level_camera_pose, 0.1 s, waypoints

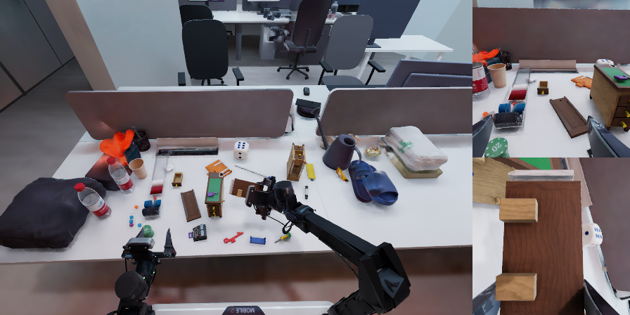R 93 706 481, -49 52 70, 22 -70 67, 70. L -274 691 302, 0 -1 100, 100 0 0, 89. Camera 865, 1 72 69, 100 -1 0
R523676370451552570522430567070 L431673326500499600600500500089

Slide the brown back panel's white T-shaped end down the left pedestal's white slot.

R520669376449538577516416552029
